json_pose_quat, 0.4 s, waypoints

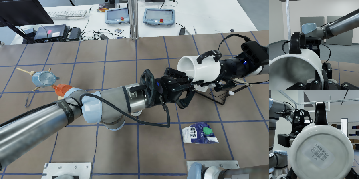R 427 -216 358, -18 98 10, 98 18 1, 78. L 381 -190 392, 26 -96 -10, -97 -26 0, 6. Camera 224 -15 697, 41 4 -91, -2 -100 -5
{"right": {"position": [0.427, -0.216, 0.358], "rotation": [0.569, -0.427, -0.515, -0.478], "gripper": 0.078}, "left": {"position": [0.381, -0.190, 0.392], "rotation": [0.409, 0.588, -0.451, 0.532], "gripper": 0.006}}

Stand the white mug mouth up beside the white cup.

{"right": {"position": [0.428, -0.218, 0.351], "rotation": [0.570, -0.426, -0.515, -0.477], "gripper": 0.088}, "left": {"position": [0.380, -0.190, 0.392], "rotation": [0.407, 0.590, -0.449, 0.533], "gripper": 0.000}}
